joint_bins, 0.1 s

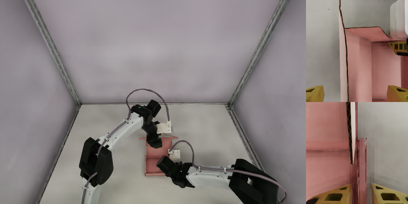R joints 55 98 46 -13 32 46, 270 -73 32, 63 -1 -78, 1 -100 2, 15. L joints -34 120 112 -67 21 53, 350 -3 152, -2 -43 -90, -100 0 2, 57. Camera -73 42 861, 70 -2 -71, -1 -100 1

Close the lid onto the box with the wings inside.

129 127 127 129 129 128 42 128 129 128 128 127 128 156
